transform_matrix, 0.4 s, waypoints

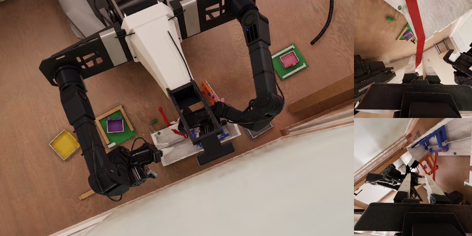R 253 -117 263, 7 91 -41, -56 -30 -77, 33. L 176 -67 224, -21 -78 -59, 69 -55 48, 13. Camera 328 -115 1494, -13 6 -99, 42 91 0
right matrix: 0.826 -0.560 0.067 0.253 -0.279 -0.303 0.911 -0.117 -0.490 -0.771 -0.406 0.263; gripper: 0.033
left matrix: 0.697 0.686 -0.206 0.176 0.307 -0.546 -0.779 -0.067 -0.648 0.480 -0.592 0.224; gripper: 0.013

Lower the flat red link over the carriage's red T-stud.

right matrix: 0.972 -0.236 -0.008 0.269 -0.011 -0.078 0.997 -0.075 -0.236 -0.969 -0.078 0.289; gripper: 0.034
left matrix: 0.839 0.494 -0.228 0.194 -0.055 -0.339 -0.939 -0.040 -0.541 0.801 -0.258 0.277; gripper: 0.000
